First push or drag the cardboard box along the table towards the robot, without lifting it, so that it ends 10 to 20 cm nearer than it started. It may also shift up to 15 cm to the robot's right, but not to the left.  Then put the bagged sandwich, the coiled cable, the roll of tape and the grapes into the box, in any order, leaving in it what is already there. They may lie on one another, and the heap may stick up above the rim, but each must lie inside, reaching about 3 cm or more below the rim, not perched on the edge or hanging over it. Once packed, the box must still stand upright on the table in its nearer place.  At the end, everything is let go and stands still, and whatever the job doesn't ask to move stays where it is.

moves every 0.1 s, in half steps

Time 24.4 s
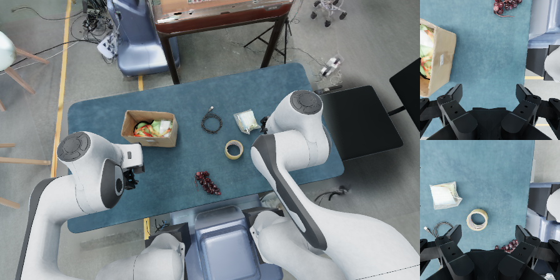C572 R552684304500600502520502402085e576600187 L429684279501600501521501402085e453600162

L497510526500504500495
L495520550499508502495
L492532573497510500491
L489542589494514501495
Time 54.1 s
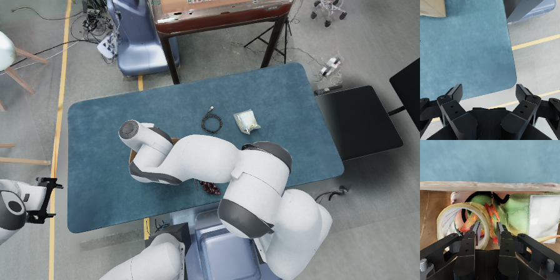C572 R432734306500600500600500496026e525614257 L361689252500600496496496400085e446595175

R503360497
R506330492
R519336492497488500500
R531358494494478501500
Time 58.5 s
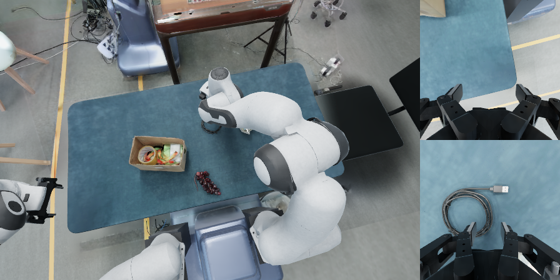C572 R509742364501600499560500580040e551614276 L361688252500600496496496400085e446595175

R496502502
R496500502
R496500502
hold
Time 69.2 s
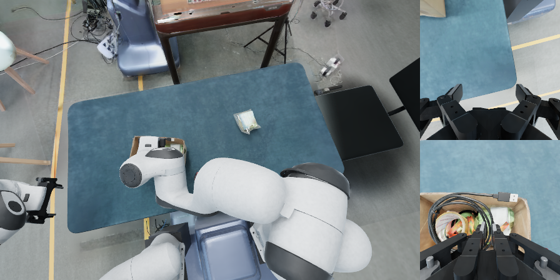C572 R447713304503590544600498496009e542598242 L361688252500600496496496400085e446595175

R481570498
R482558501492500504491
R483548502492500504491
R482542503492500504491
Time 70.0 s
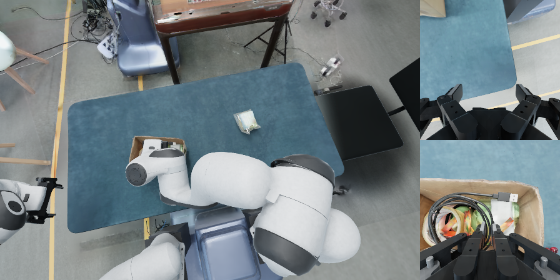C572 R447723303503592539600499496009e539601247 L361688252500600496496496400085e446595175

R481536508473500504491
R481536508473500504491
R477530507479500504491
R475524503485500503491
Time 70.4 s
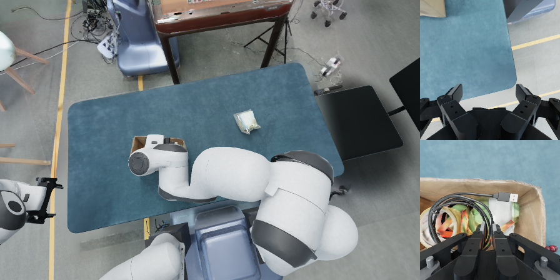C572 R448725304503595532600498495009e539602249 L361688252500600496496496400085e446595175

R473518499489500504519
R473516496491500505519
R475514495492500504519
R477514497492500504510
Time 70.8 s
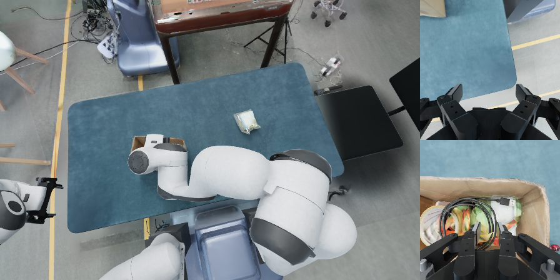C572 R447726304502595530600499495027e538603250 L361688252500600496496496400085e446595175

R480514499493500502500
R484512500493500502500
R492510501
R497504500
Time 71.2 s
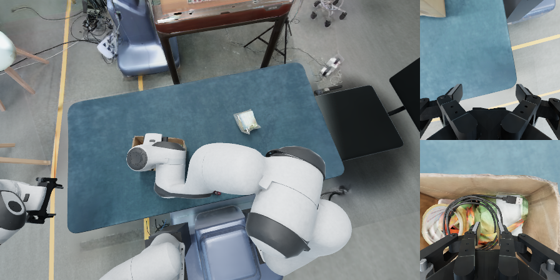C572 R445728304501596527600500495027e537604252 L361688252500600496496496400085e446595175

hold
R503496500
R504494498
R504494498
R504494498
R506494499
R506494499
R506494499
R506496499
R504496498
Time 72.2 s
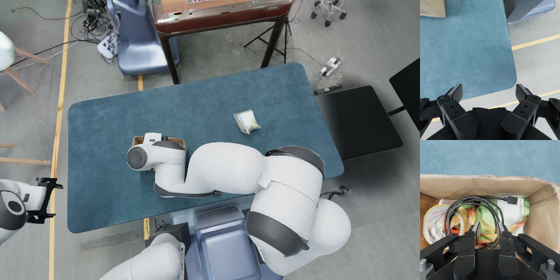C572 R444727304501596527600500495027e537604252 L361688252500600496496496400085e446595175

R504498498
R505500497
R505502497
R505502497
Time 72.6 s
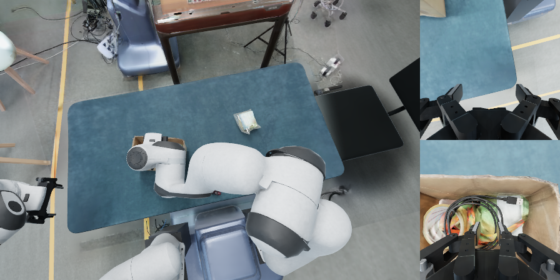C572 R445727304501596527600500495027e537604252 L361688252500600496496496400085e446595175

hold
hold
hold
hold
R499454502
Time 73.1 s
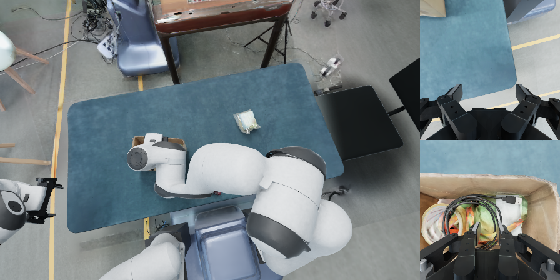C572 R445727303501596527600500495027e538603251 L361688252500600496496496400085e446595175

R499406502
R506366505501496498505
R511342509501494498505
R536374522500492497508
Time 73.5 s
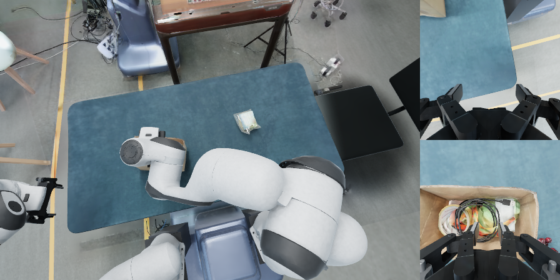C572 R445710304500597525600501497032e543599244 L361688252500600496496496400085e446595175

R559418532497490497500
R577466542497492497506
R587496545495494496500
R590510545495494496506
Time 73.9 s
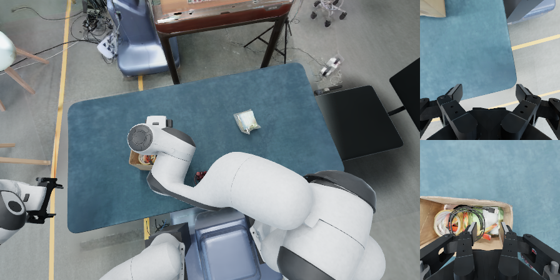C572 R456702309500597523600499501038e549595237 L361688252500600496496496400085e446595175

R586508544496492499500
R583502544496492502507
R583498544497492503500
R583498544497492503507
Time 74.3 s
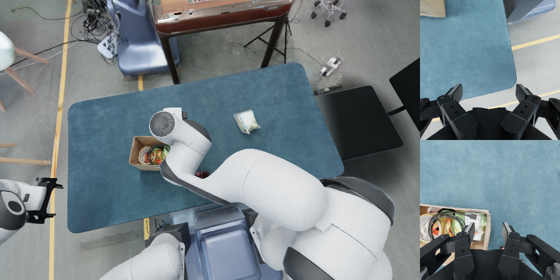C572 R469703316500598520600499505045e553594235 L361688252500600496496496400085e446595175

R583500544499492502500
R583504544499492502506
R581508543499492502500
R580512541496492502506
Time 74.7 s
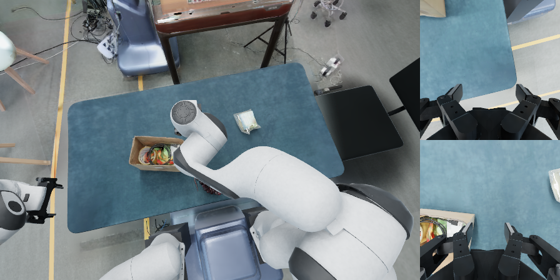C572 R482704322499598517600499509051e556593233 L361688252500600496496496400085e446595175

R578514543496490502500
R577518545496490502507
R577520545497492500500
R576524543497492500507
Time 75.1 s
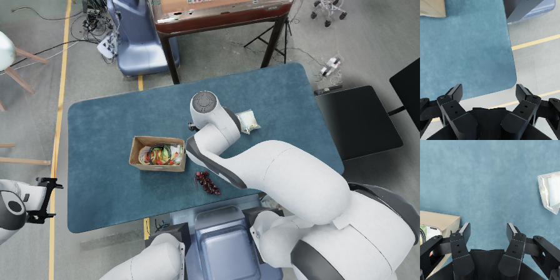C572 R495707328499599514599499514058e558593233 L361688252500600496496496400085e446595175

R574526545497492500500
R573532544497492500506
R572536545497492500500
R567542547496492502506
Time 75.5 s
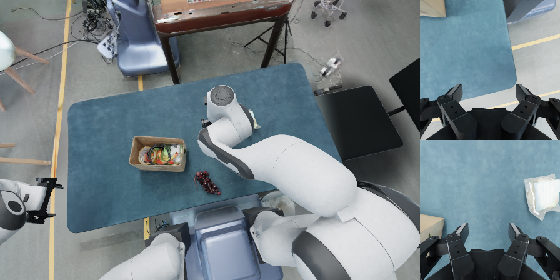C572 R508710334499599512598499517064e560593235 L361688252500600496496496400085e446595175

R566548549496492502500
R564554552494492501506
R564558552494490501500
R562558553494490501506
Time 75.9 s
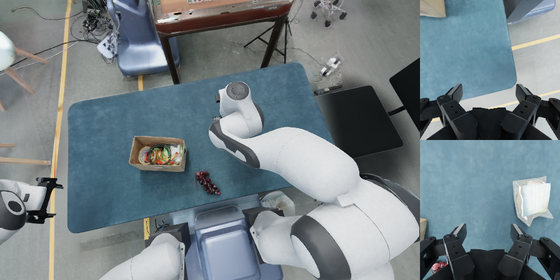C572 R520716339499600510598499522070e561594239 L361688252500600496496496400085e446595175

R563558556494492501500
R564556557496492499515
R565556560496492499512
R563556562496492499511
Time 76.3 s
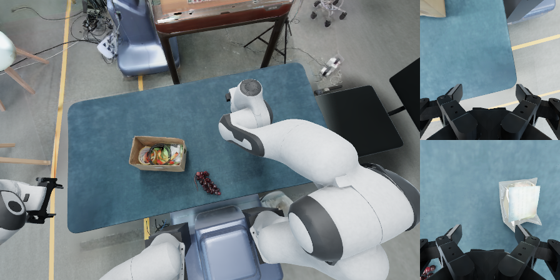C572 R531723343499600507597499525084e562595246 L361688252500600496496496400085e446595175

R564556564496492499500
R562558563494492501500
R556556561494492501500
R542548552497494500500
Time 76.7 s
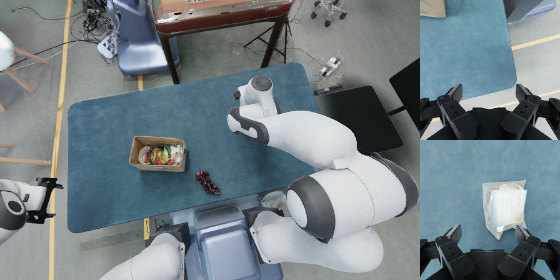C572 R542729349499600505596500529085e563598253 L361688252500600496496496400085e446595175

R532544549497494500500
R524540543497492497500
R520538539497492497500
R519534536497494497500
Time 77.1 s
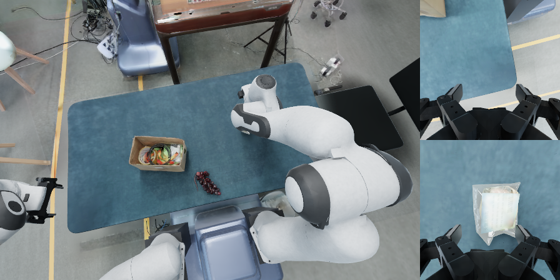C572 R546733352499600503595500531085e563600258 L361688252500600496496496400085e446595175

R518532532497494497500
R516530531497492497500
R515530530497492497500
R515530530495492496500
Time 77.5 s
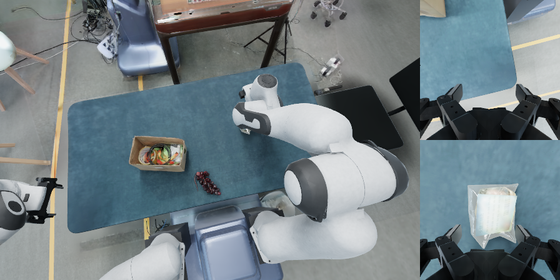C572 R548735353499600502594501534085e564601260 L361688252500600496496496400085e446595175

R516530528495492496500
R514526527495494496500
R511522524495496496500
R509518520
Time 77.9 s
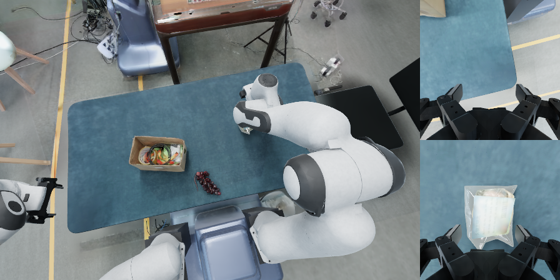C572 R549737355499600501594501535085e564602262 L361688252500600496496496400085e446595175

R506516518
R505514517
R506514515
R506514515
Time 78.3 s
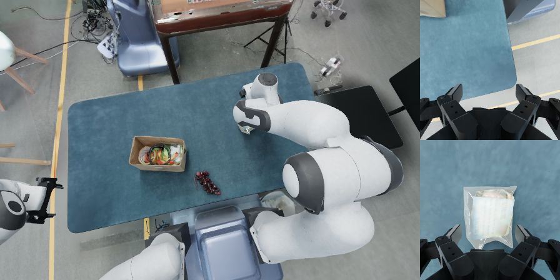C572 R549737355499600500593501536085e564603264 L361688252500600496496496400085e446595175

R506512512
R502508507
hold
R496496499
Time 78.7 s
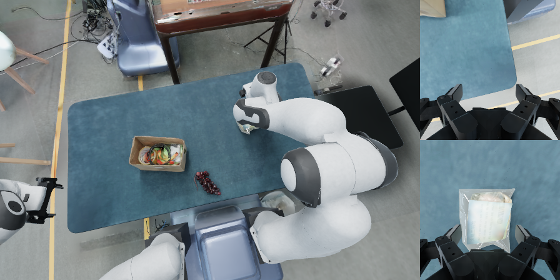C572 R550739357500600499593500537085e564604266 L361688252500600496496496400085e446595175

R497494497
R500494497
R501494496
R504494495
R501494496
R501494496
R501494496
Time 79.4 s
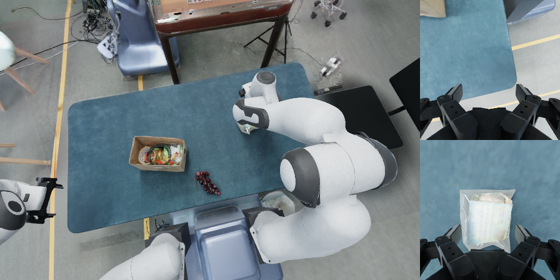C572 R550739357500600499593500537085e564604266 L361688252500600496496496400085e446595175

R499494494
R499496494
R499498494
R499502494
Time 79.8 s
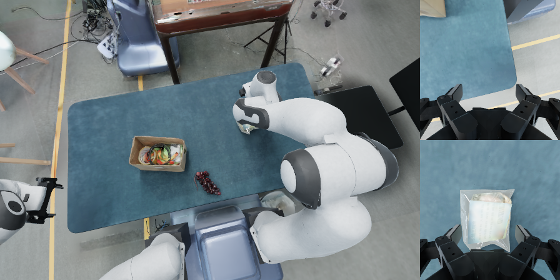C572 R550738357500600500593500536085e564604265 L361688252500600496496496400085e446595175

R499502494
hold
hold
hold
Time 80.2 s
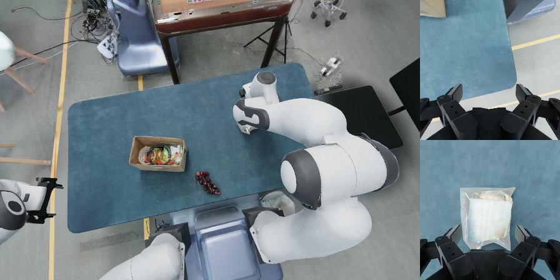C572 R550738356500600499593500536085e564604266 L361688252500600496496496400085e446595175

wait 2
R497528507
R496554512502504501500
R496570512
R494580513
R497572513
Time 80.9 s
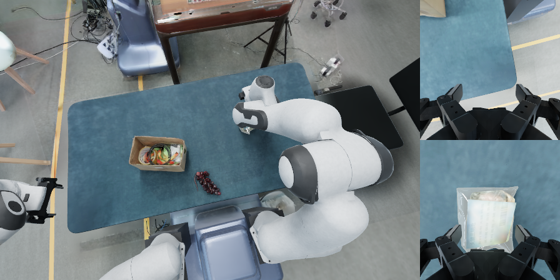C572 R550745356500600499594500535085e563606268 L361688252500600496496496400085e446595175

R496560515
R497544516
R498532519
R498524519
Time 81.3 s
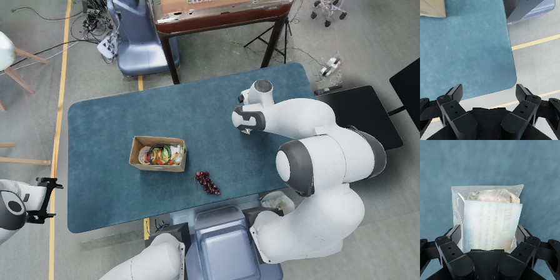C572 R549750355500600499594500535085e563608272 L361688252500600496496496400085e446595175

R499518520
R499516520
R499516520
R499516520502500501460
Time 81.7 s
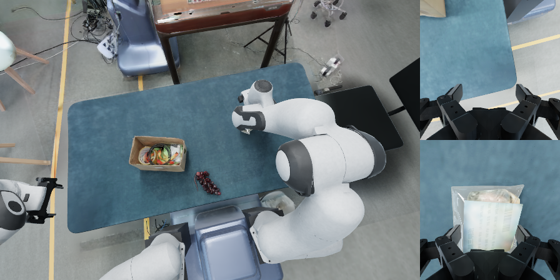C572 R549750355500600499594500535084e563609272 L361688252500600496496496400085e446595175

R499516520502500501460
R499516517500500500460
R499514514500500500460
R500510510500500500460
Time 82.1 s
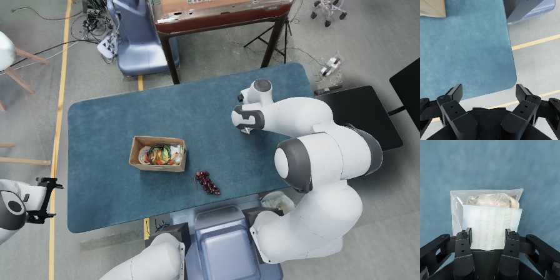C572 R549751358500600500594500535041e563610273 L361688252500600496496496400085e446595175

R500508503500500500460
R501508498498500499462
R503508497498500499462
R503508497500500500462
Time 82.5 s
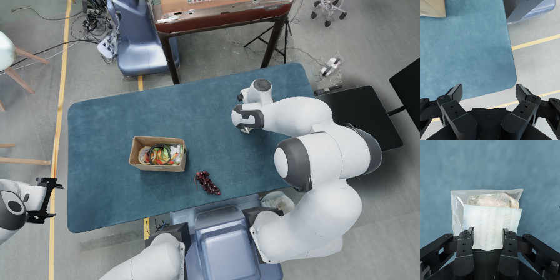C572 R549751358500600500594500535038e563610274 L361688252500600496496496400085e446595175

R503506497
R503506497
R503504497
R503502497
R503470497
R503438497
R477408487500494500490
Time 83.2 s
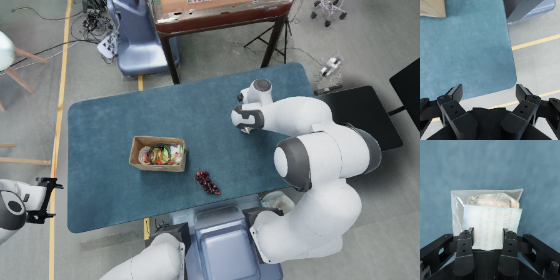C572 R549751359500600500594500535038e563610273 L361688252500600496496496400085e446595175

R455380476498488499490
R432374463500482500490
R417382453500478500490
R416398445500478500490
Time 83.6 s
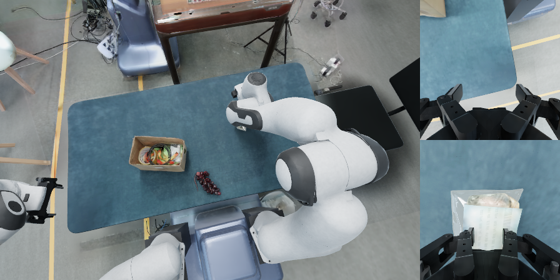C572 R539739357500600500591500542038e561605267 L361688252500600496496496400085e446595175

R421414439500478500490
R427422438498478499490
R429424438498478499490
R430424441498476499490
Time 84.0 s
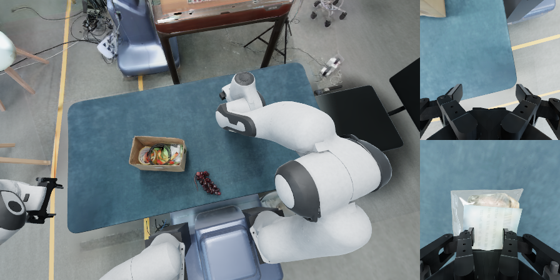C572 R527733352500600500586501551038e559602261 L361688252500600496496496400085e446595175

R430422441501476498490
R431420442501476498490
R433420440501476498490
R434420439501474498490
